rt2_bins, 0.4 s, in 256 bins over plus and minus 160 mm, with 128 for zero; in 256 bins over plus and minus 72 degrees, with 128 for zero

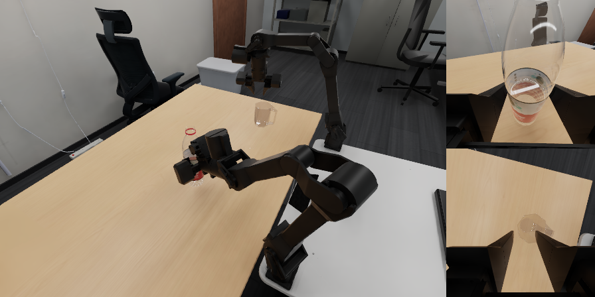R 359 -295 166, 4 -31 -95, -97 -25 4, 38. L 364 181 132, 88 -29 -38, -31 -95 -1, 61. Camera -15 608 619, 41 -66 -62, -85 -53 0

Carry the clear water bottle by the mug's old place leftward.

0 128 128 128 128 128 128 144 109 189 135 128 127 149 83
